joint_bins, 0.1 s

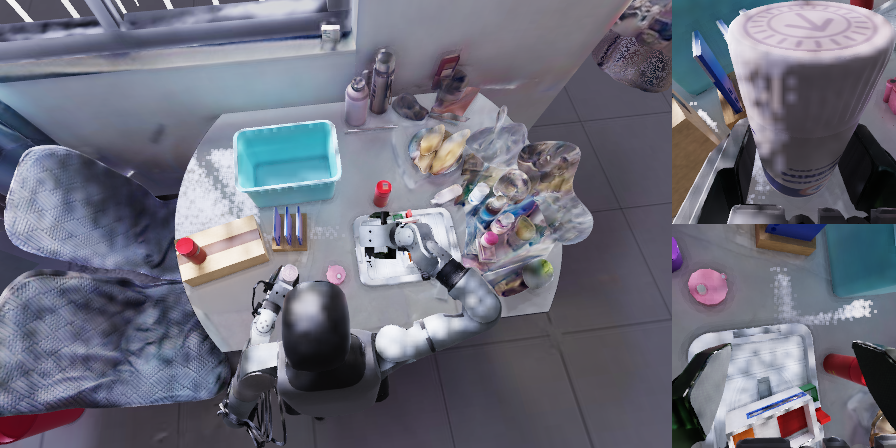R joints -102 -96 75 -25 50 28 49, 288 -130 208, 35 47 -81, 93 -9 35, 81. L joints 17 28 -11 -41 2 16 -10, 241 99 73, 87 -40 -28, -47 -83 -29, 47. Camera -21 -20 1068, 37 -2 -93, -8 -100 -1

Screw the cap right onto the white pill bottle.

128 128 128 128 128 127 128 254 131 129 134 133 120 121 123 0
